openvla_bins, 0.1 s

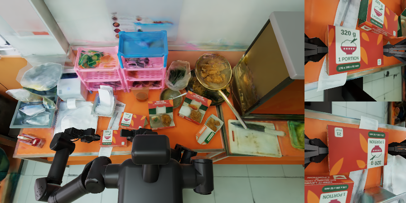R -161 256 1261, -54 29 79, 1 -94 35, 0. L -374 257 1258, 59 31 75, 0 92 -39, 0. Camera 1300, 0 -42 -91

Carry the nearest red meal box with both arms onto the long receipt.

128 129 129 128 128 128 0 127 129 129 128 128 128 0
